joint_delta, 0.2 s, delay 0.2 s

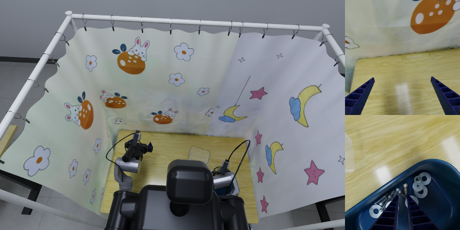R joints 6 -22 8 -128 -7 89 -53, 294 -295 57, 41 -15 -90, -36 -93 -1, 17. L joints -8 9 8 -138 15 84 91, 437 226 241, 81 -11 -58, -13 -99 1, 103. Camera -122 40 1386, 56 0 -83, 4 -100 3

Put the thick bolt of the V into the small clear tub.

R496493504512495495506498
